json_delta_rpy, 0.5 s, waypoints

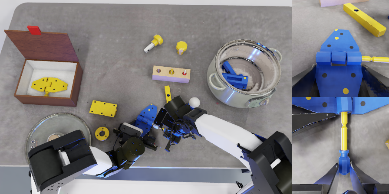R 250 -95 14, 10 20 -97, 89 -46 0, 15. L 275 10 9, 80 -34 -50, -39 -92 0, 64. Camera 2 1 882, 41 0 -91, 1 -100 1

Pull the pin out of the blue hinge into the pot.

{"right": {"position": {"x": -9.7, "y": -20.1, "z": 0.0}, "rotation": {"roll": -1.3, "pitch": 1.0, "yaw": 0.2}, "grip": 0.00}, "left": {"position": {"x": -0.7, "y": -1.5, "z": 0.3}, "rotation": {"roll": 0.7, "pitch": 0.4, "yaw": -0.1}, "grip": 0.25}}
